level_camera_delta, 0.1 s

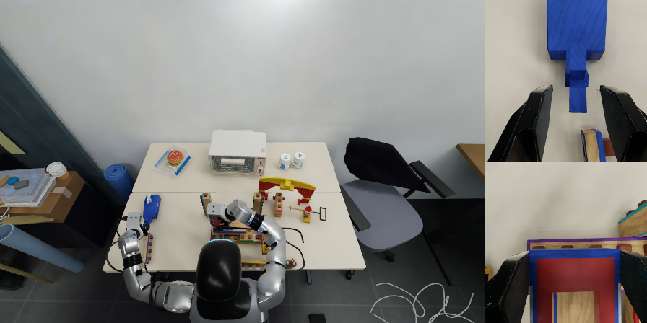R -111 918 401, -60 80 -4, 0 5 100, 60. L -442 971 415, -3 71 70, 100 0 4, 37. Camera 1030, 0 78 63, 100 -1 0

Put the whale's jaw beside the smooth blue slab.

R482514510506500487486 L500500500500500500500
